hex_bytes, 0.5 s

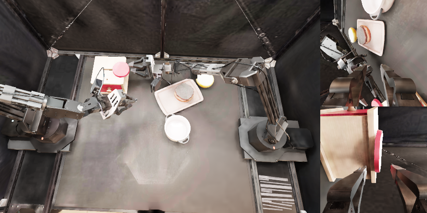R -120 752 490, -99 10 4, -10 -99 0, 38. L -103 714 300, 66 61 44, -55 79 -27, 25. Camera 871, 2 93 37, 100 -2 0

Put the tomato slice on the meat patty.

80A80A86F7F67F58107A580080080080080080096E
